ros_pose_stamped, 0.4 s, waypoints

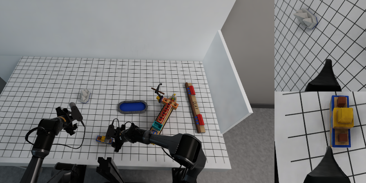R 168 87 69, 9 50 -86, 98 -19 -1, 55. L 229 298 201, 53 1 -85, -72 -53 -45, 62. Camera -101 -35 988, 54 0 -84, 3 -100 2
right_pose: {position: {x: 0.1676, y: 0.0872, z: 0.0689}, orientation: {x: -0.743, y: -0.615, z: -0.201, w: 0.170}}
right_gripper: {position: 0.0547}
left_pose: {position: {x: 0.2291, y: 0.2985, z: 0.2009}, orientation: {x: -0.842, y: 0.464, z: -0.237, w: 0.137}}
left_gripper: {position: 0.0619}

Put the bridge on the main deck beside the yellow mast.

right_pose: {position: {x: 0.1707, y: 0.1079, z: 0.0246}, orientation: {x: -0.741, y: -0.620, z: -0.194, w: 0.169}}
right_gripper: {position: 0.0552}
left_pose: {position: {x: 0.2291, y: 0.2983, z: 0.2011}, orientation: {x: -0.842, y: 0.464, z: -0.238, w: 0.137}}
left_gripper: {position: 0.0621}
